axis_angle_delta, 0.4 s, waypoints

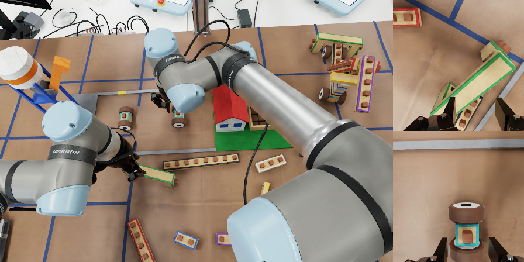R 612 86 75, 0 0 -100, 3 -100 0, 48. L 398 184 131, 1 -16 -99, 88 47 -6, 48. Camera 192 -19 828, 41 5 -91, 0 -100 -5

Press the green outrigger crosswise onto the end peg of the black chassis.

right position: 0.0 0.0 0.0; gripper: 4.8
left position: 0.4 1.7 0.4; rotation: -0.17 -0.10 -0.98 34.9
